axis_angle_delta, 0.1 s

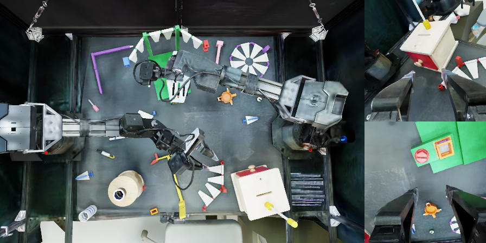R 163 -5 162, 1 2 -100, 99 -10 1, 39. L -94 -100 177, -52 -81 -26, -69 58 -43, 37. Camera -20 6 857, 9 -2 -100, -1 -100 2

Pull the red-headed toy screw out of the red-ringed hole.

right position: -0.4 0.4 -2.3; rotation: -0.56 0.17 -0.81 2.5; gripper: 3.9
left position: -1.2 0.2 0.2; rotation: -0.17 0.49 -0.86 3.0; gripper: 3.7
